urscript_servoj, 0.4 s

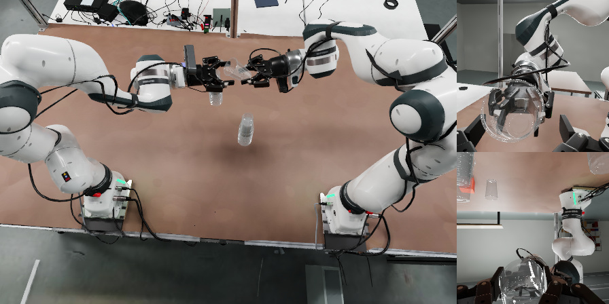R joints 44 2 -14 -130 94 110 49, 385 -39 353, -21 95 -21, -98 -22 1, 54. L joints -53 -8 6 -140 -135 133 147, 367 -3 389, 21 -98 -6, -98 -21 3, 90. Camera -266 -20 1124, 39 1 -92, 7 -100 1
servoj([0.7610, 0.0434, -0.2448, -2.2653, 1.6367, 1.9231, 0.8505]) # right
rq_move(103) # right
servoj([-0.9268, -0.1340, 0.1018, -2.4397, -2.3592, 2.3183, 2.5572]) # left
rq_move(1) # left

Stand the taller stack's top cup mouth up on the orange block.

servoj([0.7633, 0.0369, -0.2417, -2.2705, 1.6417, 1.9307, 0.8407]) # right
rq_move(102) # right
servoj([-0.9297, -0.0763, 0.0952, -2.3881, -2.3705, 2.3251, 2.5971]) # left
rq_move(0) # left
